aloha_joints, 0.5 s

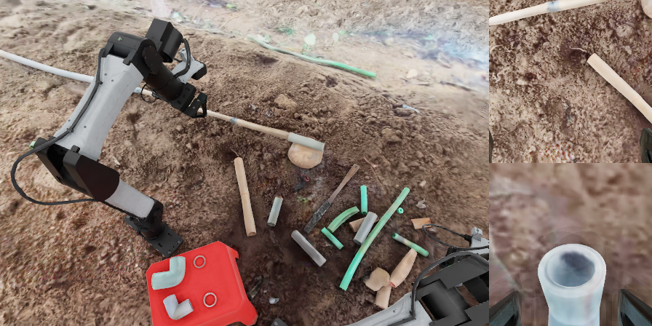R joints -31 146 122 -58 -6 -39, 456 -518 353, 17 2 -98, 14 -99 0, 67. L joints 13 77 96 -84 7 10, 272 308 669, 44 -2 -90, 2 -100 3, 98. Camera -76 -145 1186, 45 35 -82, 61 -80 0
[0.234, 1.342, 1.680, -1.468, 0.118, 0.178, 1.00, -0.539, 2.549, 2.129, -1.010, -0.109, -0.672, 0.68]

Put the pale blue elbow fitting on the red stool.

[0.234, 1.342, 1.680, -1.468, 0.118, 0.178, 1.00, -0.546, 2.586, 2.166, -1.031, -0.107, -0.672, 0.68]
